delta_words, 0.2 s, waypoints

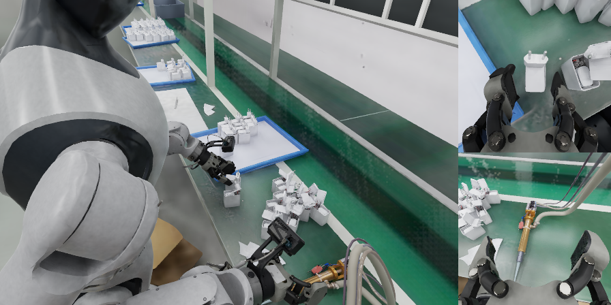R 162 577 397, 82 29 48, 51 -2 -86, 121. L 4 710 864, 76 64 -9, -12 0 -99, 51. Camera 768, 0 57 82, 100 0 0

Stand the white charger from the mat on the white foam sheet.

L right 1 down 6 near 1 tipaway 0 close 11
